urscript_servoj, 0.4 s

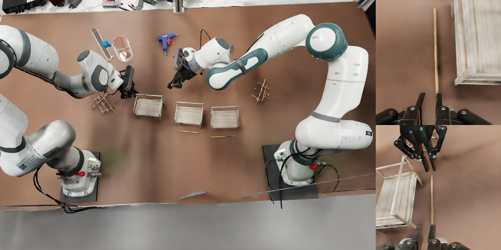R joints -5 54 57 -118 -27 172 -20, 365 69 116, -12 67 -73, 95 -15 -28, 11. L joints 35 25 -60 -153 -18 171 97, 366 268 38, -7 -42 -91, -99 16 0, 16. Camera -224 12 1145, 34 -2 -94, -5 -100 0
servoj([-0.0955, 0.9378, 0.9986, -2.0677, -0.4687, 3.0078, -0.3489]) # right
rq_move(222) # right
servoj([0.6193, 0.4435, -1.0433, -2.6657, -0.3204, 2.9882, 1.6929]) # left
rq_move(208) # left

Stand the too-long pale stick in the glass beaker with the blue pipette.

servoj([-0.0941, 0.9392, 0.9981, -2.0658, -0.4665, 3.0072, -0.3512]) # right
rq_move(223) # right
servoj([0.5904, 0.4548, -1.0249, -2.6710, -0.3300, 3.0161, 1.6799]) # left
